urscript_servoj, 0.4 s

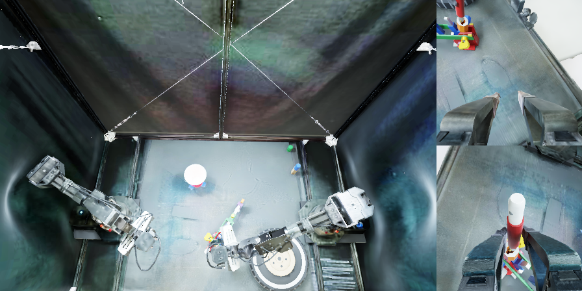R joints 21 5 15 -39 28 31, -132 35 185, 1 75 -67, 94 21 25, 17. L joints -31 -43 43 1 57 0, -120 252 223, -27 -47 -84, -86 52 -1, 22. Camera -213 27 1238, 44 -1 -90, 1 -100 2
servoj([0.3658, 0.0896, 0.2646, -0.6740, 0.4864, 0.5367]) # right
rq_move(188) # right
servoj([-0.5353, -0.7470, 0.7445, 0.0241, 1.0004, -0.0042]) # left
rq_move(168) # left

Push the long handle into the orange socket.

servoj([0.3677, 0.0870, 0.2711, -0.6678, 0.4825, 0.5286]) # right
rq_move(255) # right
rq_move(165) # left
